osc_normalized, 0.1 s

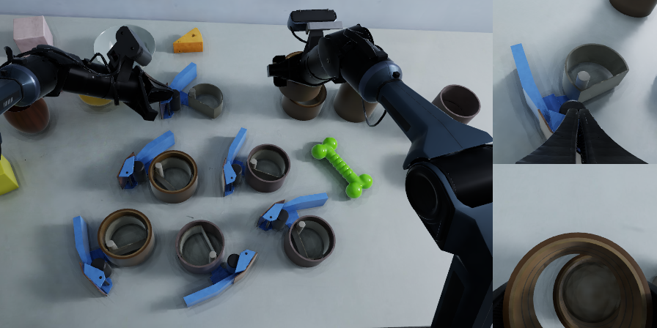R 526 -167 104, 53 5 -85, 11 -99 1, 87. L 496 101 66, 32 -73 -60, -86 -48 14, 2. Camera 8 5 704, 46 -8 -88, -2 -100 9

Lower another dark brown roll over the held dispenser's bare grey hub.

[-0.012, 0.134, -0.005, 0.009, -0.013, 0.148, -0.54, 0.000, 0.000, 0.000, 0.000, 0.000, 0.000, 0.97]
